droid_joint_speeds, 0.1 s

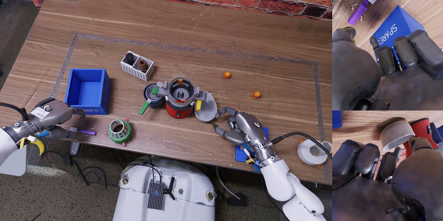R joints -69 -53 -24 -97 -11 21 -13, 464 -129 63, 18 78 -61, -98 15 -10, 22, tips -49 -147 229, -46 -175 230, -20 -138 138, 3 -141 131, 16 -149 122. L joints 106 55 -24 -113 35 -19 -5, 363 329 69, 1 -16 -99, 100 0 1, 31, tips -71 150 212, -69 190 213, -36 150 119, -14 155 117, 2 161 108. Camera 187 0 810, 36 6 -93, 17 -99 0

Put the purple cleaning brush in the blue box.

[0.00, 0.00, 0.00, 0.00, 0.00, 0.00, 0.00, 0.74, 0.000, 0.000, 0.000, 0.000, 0.000, 0.000, 0.000, 0.000, 0.000, 0.000, 0.000, 0.000, 0.000, 0.000, 0.000, -0.08, 0.02, 0.11, 0.13, -0.05, -0.05, 0.03, 0.65, 0.000, 0.000, 0.000, 0.000, 0.000, 0.000, 0.000, 0.000, 0.000, 0.000, 0.000, 0.000, 0.000, 0.000, 0.000]
